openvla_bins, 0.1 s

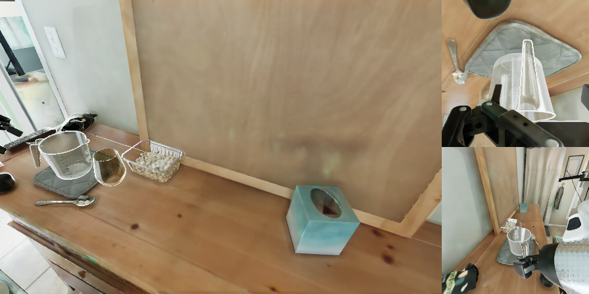R -635 -13 659, 64 52 56, -23 -57 79, 87. Camera 524, 5 -82 -57

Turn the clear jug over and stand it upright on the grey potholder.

128 128 128 128 128 128 255
